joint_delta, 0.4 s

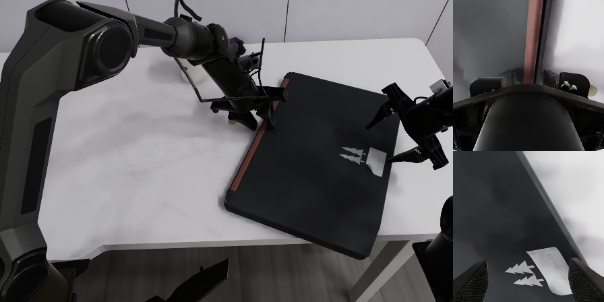R joints -21 84 -26 49 37 -2, 230 -282 60, 26 38 -89, -81 -41 -42, 67. L joints -39 129 -89 -35 43 7, 324 -65 33, -7 -47 -88, 34 82 -46, 38. Camera -184 36 593, 62 -3 -79, -8 -100 -2

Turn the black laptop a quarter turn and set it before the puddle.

R462574462438534439499 L525459635242385753499
